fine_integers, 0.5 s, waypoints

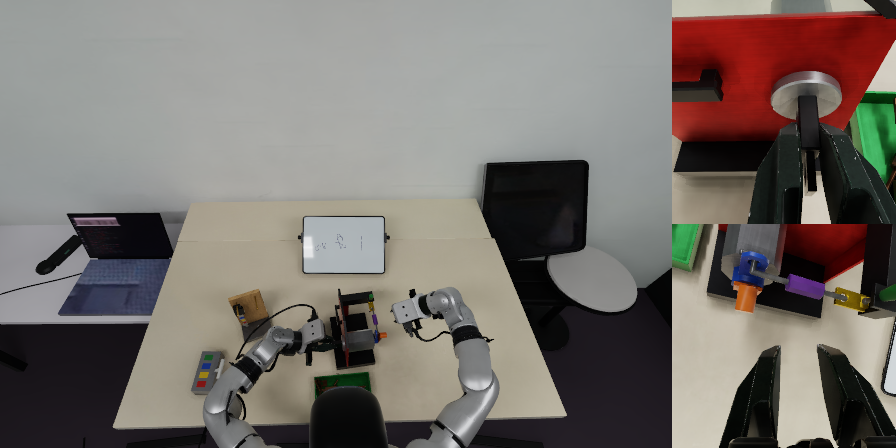R 357 -158 159, 16 60 -78, 90 24 37, 23. L 313 16 104, 7 -87 -49, -100 -7 -2, 10. Camera -55 12 1009, 67 -2 -75, -5 -100 -2
35731,-15832,15940,-15641,-23009,-9154,2251,31252,1577,10376,16406,-15429,9790,1043

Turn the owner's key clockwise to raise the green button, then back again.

35853,-15855,16230,-15757,-22697,-9454,2274,31109,1412,10387,15586,-17081,12394,0
